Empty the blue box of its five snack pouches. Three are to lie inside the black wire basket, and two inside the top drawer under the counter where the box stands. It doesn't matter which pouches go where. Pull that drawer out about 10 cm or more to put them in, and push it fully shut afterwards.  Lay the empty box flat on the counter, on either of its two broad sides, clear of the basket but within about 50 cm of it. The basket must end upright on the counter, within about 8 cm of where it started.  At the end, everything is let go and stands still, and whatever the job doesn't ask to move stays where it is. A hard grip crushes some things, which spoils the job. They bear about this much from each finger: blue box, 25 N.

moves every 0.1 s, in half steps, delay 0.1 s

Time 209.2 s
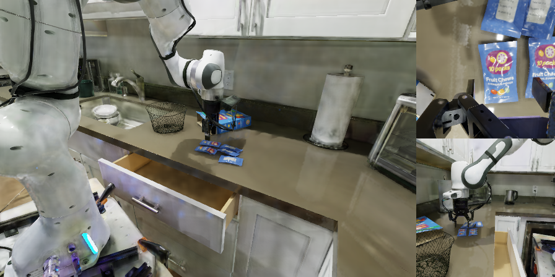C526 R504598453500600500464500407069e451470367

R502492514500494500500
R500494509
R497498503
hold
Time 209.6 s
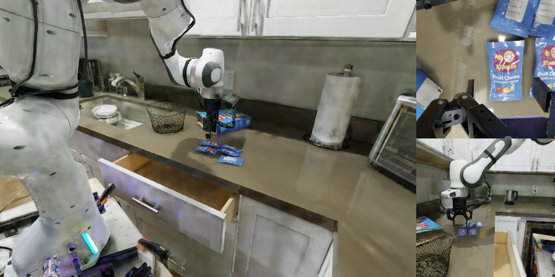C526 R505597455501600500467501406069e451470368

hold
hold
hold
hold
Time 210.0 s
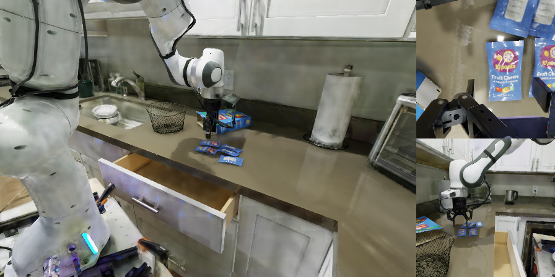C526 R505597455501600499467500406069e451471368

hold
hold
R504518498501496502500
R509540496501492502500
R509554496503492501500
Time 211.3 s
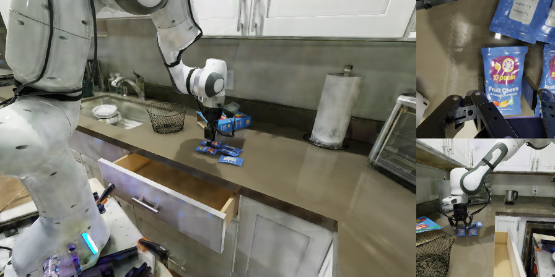C526 R505606454498600499471499404037e456474370

R504506500502500495463
R499488498501502497473
R496470495500502500474
R496438495500502500474
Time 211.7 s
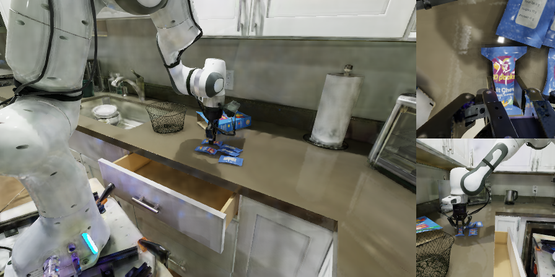C526 R506605455500600500471500404027e455473370

R496408495
R492400492
R488408488
R486434482
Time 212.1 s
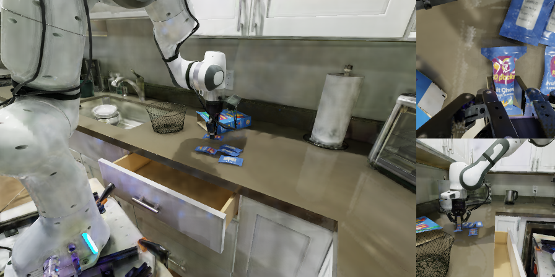C526 R507596456503600502470502405027e452471369

R484458483496498506490
R484476483497498508490
R484484483497498508490
R485484485497498508490
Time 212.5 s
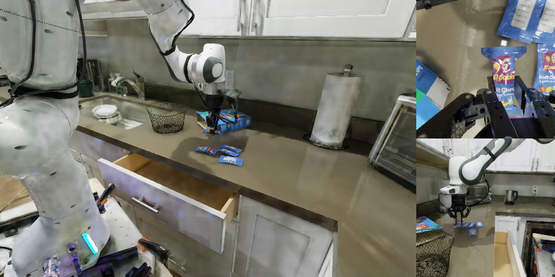C526 R507593456504600501470502405027e449470368

R485484485497498508490
R488484488498498505490
R491484491
R496488495
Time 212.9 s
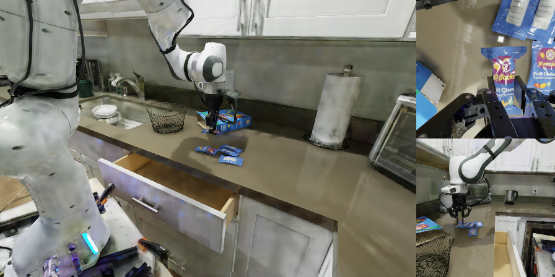C526 R506592455500600500470500404027e449469367

R497494497
hold
R499504498
R499506498
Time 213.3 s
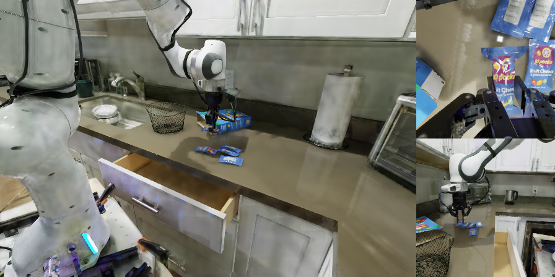C526 R505591454500600500471500404026e448469367

R499506498
R502504499
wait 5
R483486516
R463468530
R425436557
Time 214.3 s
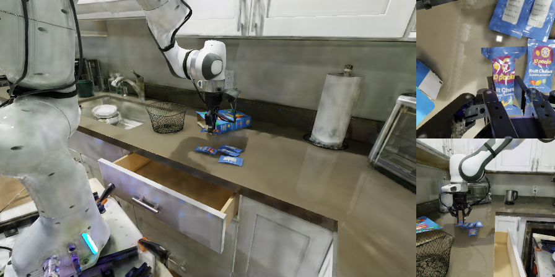C526 R504590455500600500471500404026e446468367

R394408577
R368396591
R357394596
R351414598499504498490
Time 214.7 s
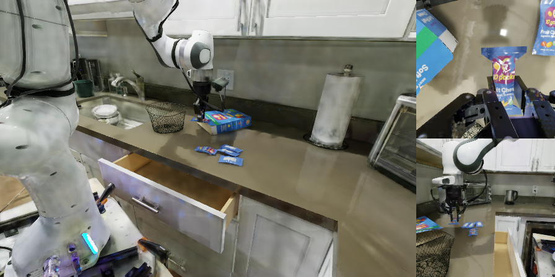C526 R487579468500600502473502404026e440466368

R350434601
R351458603500506500490
R351472607500506500490
R370502601500506500490
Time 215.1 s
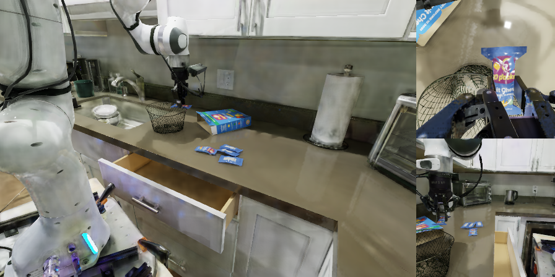C526 R463570482501600503473504404026e434465371

R389530595
R426580574
R455618561498506501490
R483648547
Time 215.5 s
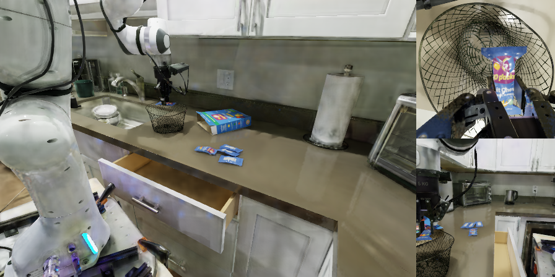C526 R447576491502600503473503404026e436469377

R497666538
R502646530503504501522
R502620523502504499522
R499572522502504499522
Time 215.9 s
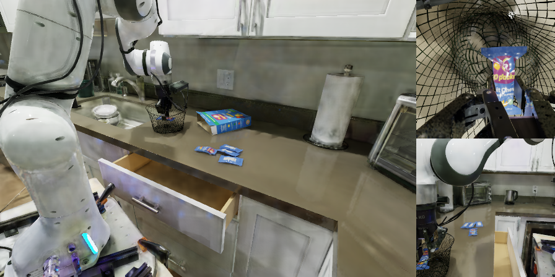C526 R447597493500600502472502404034e443475385

R498536521503504497515
R500512520502502495506
R503504521504502494500
R502504519504502494500
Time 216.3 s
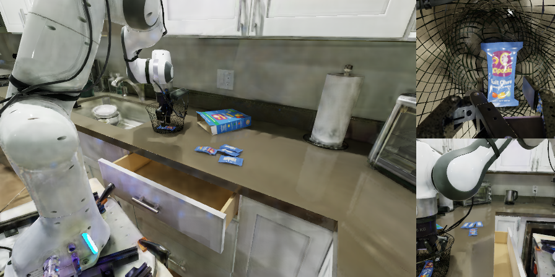C526 R447601493500600502472502404049e445478388

R504504518502504495500
R502504514
R501504513
R500506509
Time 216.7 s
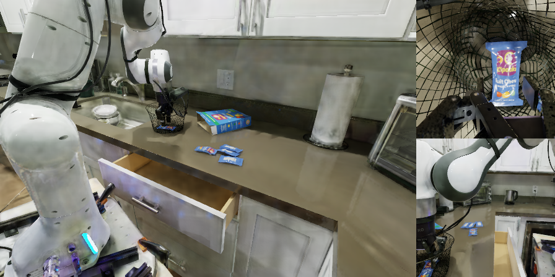C526 R447601495502600503470504405049e445478389

R500506504
R501506502
hold
hold
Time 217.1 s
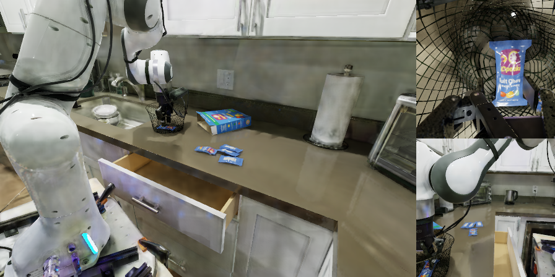C526 R447602496502600503470504405049e445479389

hold
R498498496
R500498496
R500498496
R500498496
R500498496
R500498496
R500470496
R500444496
R500390496
